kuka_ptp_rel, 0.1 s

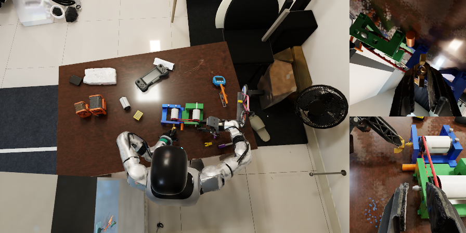R joints -52 -61 76 35 67 -36 65, 277 -130 79, 13 92 -38, 99 -14 -1, 22. L joints -76 41 -126 -31 78 65 -52, 258 11 49, 73 -38 -57, 6 86 -50, 19. Camera 1 -12 1078, 31 2 -95, 1 -100 -1

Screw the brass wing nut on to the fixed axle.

R: GRIP(21.9)
L: PTP_REL {A1 0.21, A2 0.12, A3 -0.01, A4 0.20, A5 -0.19, A6 -0.12, A7 0.54}
L: GRIP(0.0)
